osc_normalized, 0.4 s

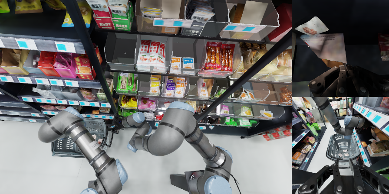R 426 283 655, 2 75 -66, 99 -12 -12, 40. L 803 596 579, 95 -4 -30, 4 100 0, 1. Camera 110 67 1629, 52 -8 -85, -8 -100 4

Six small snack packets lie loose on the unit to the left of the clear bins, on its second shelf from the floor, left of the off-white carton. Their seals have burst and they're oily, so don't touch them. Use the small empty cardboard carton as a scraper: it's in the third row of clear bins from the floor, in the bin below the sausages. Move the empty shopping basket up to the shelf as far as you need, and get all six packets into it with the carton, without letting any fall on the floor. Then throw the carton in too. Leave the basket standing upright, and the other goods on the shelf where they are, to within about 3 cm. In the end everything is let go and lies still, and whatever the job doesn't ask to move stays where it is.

[0.000, 0.000, 0.000, 0.000, 0.000, 0.000, 0.08, -0.043, 0.005, 0.000, 0.000, 0.000, 0.000, 1.00]
